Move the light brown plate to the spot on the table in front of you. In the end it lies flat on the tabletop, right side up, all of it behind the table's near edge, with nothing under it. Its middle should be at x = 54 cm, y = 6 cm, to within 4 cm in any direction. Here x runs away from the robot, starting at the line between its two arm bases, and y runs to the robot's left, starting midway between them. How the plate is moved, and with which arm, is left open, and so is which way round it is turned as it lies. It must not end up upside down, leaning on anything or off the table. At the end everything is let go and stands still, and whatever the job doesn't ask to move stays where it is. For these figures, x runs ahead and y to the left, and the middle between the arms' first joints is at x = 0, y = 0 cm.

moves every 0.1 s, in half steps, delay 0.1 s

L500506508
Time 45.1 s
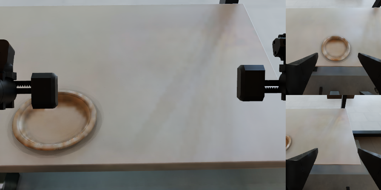C543 R564612382497561579600501503086 L440616378498567574600500503086

L498520532496502500500
L499544560494506502500
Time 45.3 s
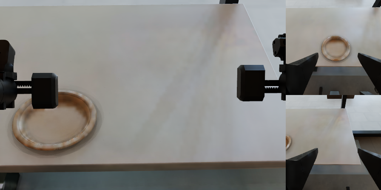C543 R564612382497561579600501503086 L440617379498567574600500503086

L498566584492510502500
L497590600490512501500
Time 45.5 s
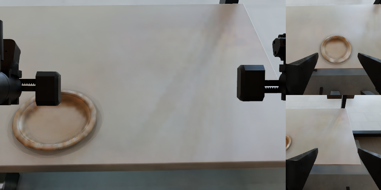C543 R564612382497561579600501503086 L439623386499569572600501500086

L495610604488512499500
L495626600488512499500
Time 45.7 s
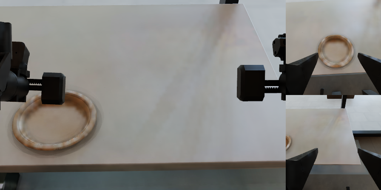C543 R564612382497561579600501503086 L439633396502572569600501496086

L493634590488512499500
L492632574490512499500
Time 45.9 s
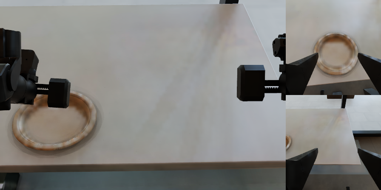C543 R564612382497561579600501503086 L439646406505575565600500492086

L493618556492510500500
L494594538494506500500
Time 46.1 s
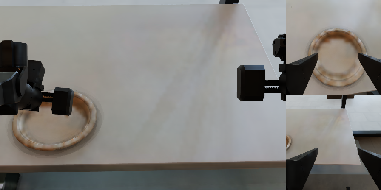C543 R564612382497561579600501503086 L438660412508578562599500488086

L495556522496504500500
L497522510
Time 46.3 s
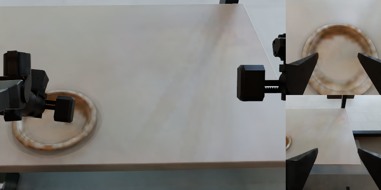C543 R564612382497561579600501503086 L437669415509579560599499486086

hold
L500496502
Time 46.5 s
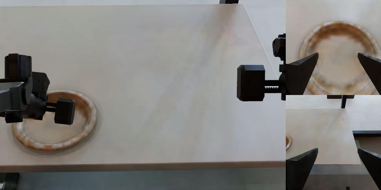C543 R564612382497561579600501503086 L437671415510580560599499485086

L500496502
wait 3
L500512500
L500524500
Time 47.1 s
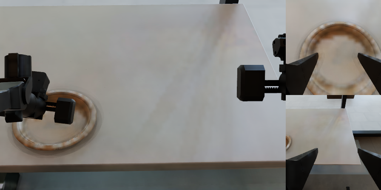C543 R564612382497561579600501503086 L437670416510579560599499485086

L500532498
L500530500
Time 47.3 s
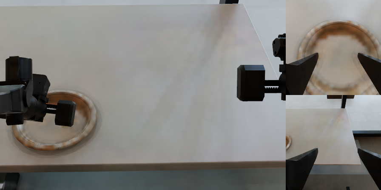C543 R564612382497561579600501503086 L437673416510579560599499485086

L500530500
L500530500
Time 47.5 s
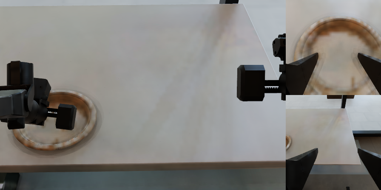C543 R564612382497561579600501503086 L437676415510579560599499485086

L502526500
L504522500
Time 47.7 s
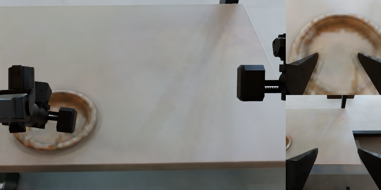C543 R564612382497561579600501503086 L437679415510579560599499485086

L510516501
L518512501
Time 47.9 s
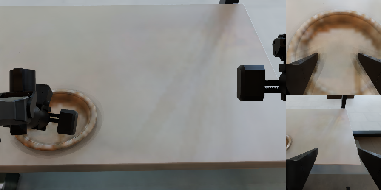C543 R564612382497561579600501503086 L438680416510579561599499485086

L524512499
L530508500
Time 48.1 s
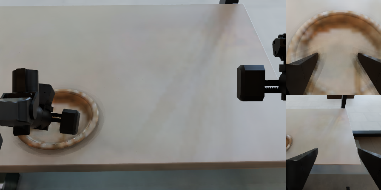C543 R564612382497561579600501503086 L439680416509578562599500485086

L532510500
L530508500
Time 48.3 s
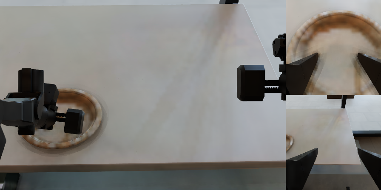C543 R564612382497561579600501503086 L442680417509578562599500485086

L530508500
L532508500
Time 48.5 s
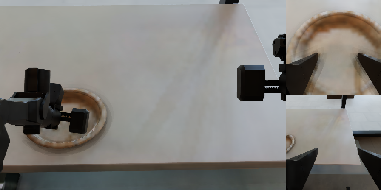C543 R564612382497561579600501503086 L445680417509578562599500485086

L532510498
L530508500
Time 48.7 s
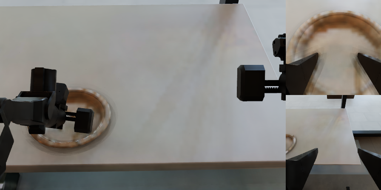C543 R564612382497561579600501503086 L448680418509578562599500485086

L530508500
L530508498
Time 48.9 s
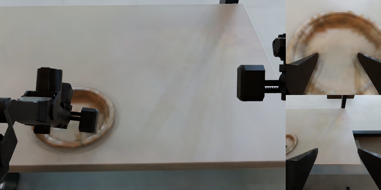C543 R564612382497561579600501503086 L451680418509578562599500485086

L532508498
L532510500
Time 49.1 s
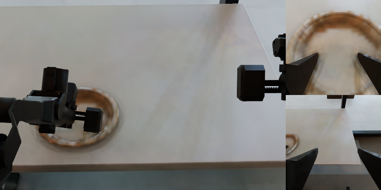C543 R564612382497561579600501503086 L454680418509578562599500485086

L532510500
L530510498
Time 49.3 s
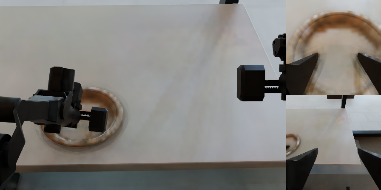C543 R564612382497561579600501503086 L457680419509578562599500485086

L530510500
L528508499
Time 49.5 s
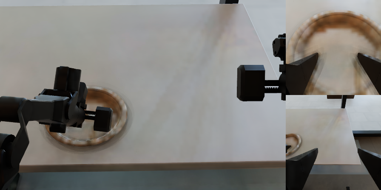C543 R564612382497561579600501503086 L460680419509578562599500485086

L530508498
L532508498
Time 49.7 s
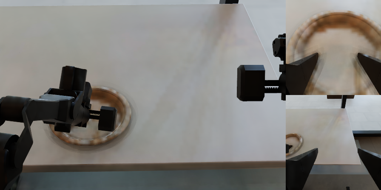C543 R564612382497561579600501503086 L463680419509578562599500485086

L532510500
L530510500
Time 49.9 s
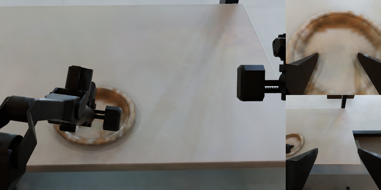C543 R564612382497561579600501503086 L466680419509578562599500485086

L530508500
L530508498
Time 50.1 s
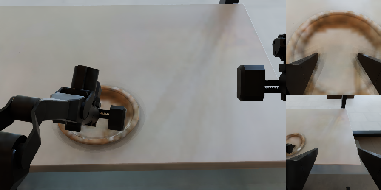C543 R564612382497561579600501503086 L469680420509578562599500485086

L530508498
L528510497
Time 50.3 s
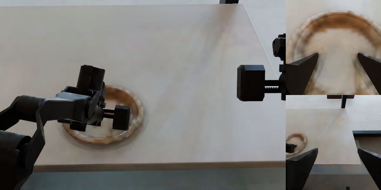C543 R564612382497561579600501503086 L472680420509578562599500485086

L530510500
L530508500
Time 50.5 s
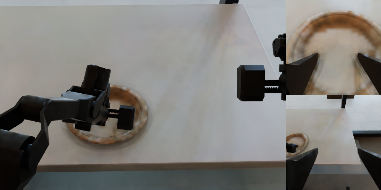C543 R564612382497561579600501503086 L475680420509578562599500485086

L530508500
L530508498
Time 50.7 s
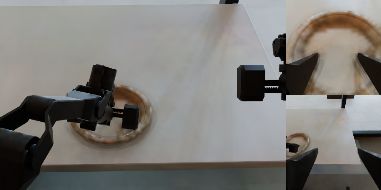C543 R564612382497561579600501503086 L477680421509578562599501485086

L532508498
L530508498
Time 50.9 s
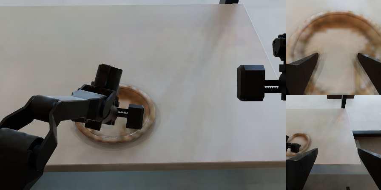C543 R564612382497561579600501503086 L480680421509578562599501485086

L520510497
L516502497
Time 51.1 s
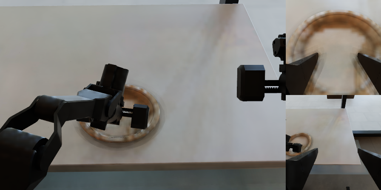C543 R564612382497561579600501503086 L483680421509578562599501485086

L518494499
L514486497
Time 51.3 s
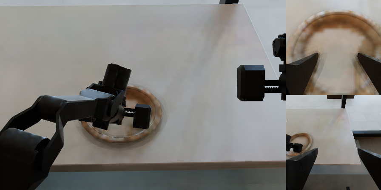C543 R564612382497561579600501503086 L485680421509578561599501485086

L506478494
L500474494
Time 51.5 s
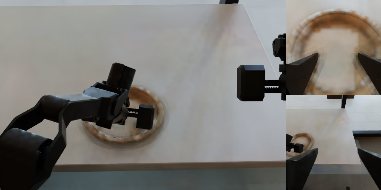C543 R564612382497561579600501503086 L486679420509580560599501484086

L502466496
L500470496
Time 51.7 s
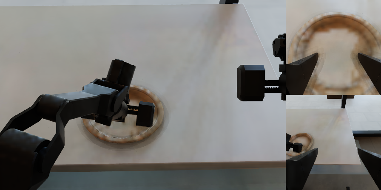C543 R564612382497561579600501503086 L486676420509580560599501484086

L502472496
L500484498
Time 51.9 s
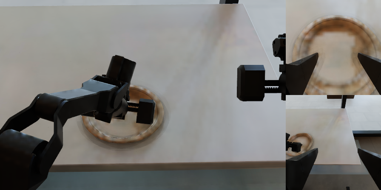C543 R564612382497561579600501503086 L486673420509580560599501484086

L500496500
hold
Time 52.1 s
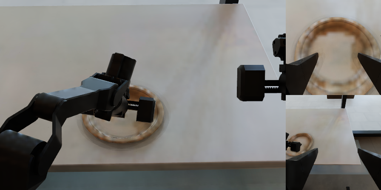C543 R564612382497561579600501503086 L486672419509579560599501484086

hold
L497482490
L490442465
